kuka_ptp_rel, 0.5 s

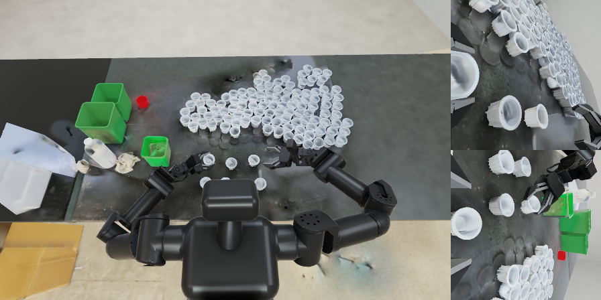R joints -49 -72 78 -101 -54 -6 38, 430 -184 113, 24 87 -42, 96 -27 0, 81. L joints -3 46 -28 -115 12 17 -26, 441 95 65, 52 -74 -43, -85 -43 -29, 53. Camera -91 0 1195, 46 1 -89, 0 -100 -2

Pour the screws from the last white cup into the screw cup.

R: GRIP(82.4)
L: PTP_REL {A1 1.57, A2 -3.55, A3 3.54, A4 0.79, A5 8.58, A6 6.42, A7 -0.14}
L: GRIP(43.3)
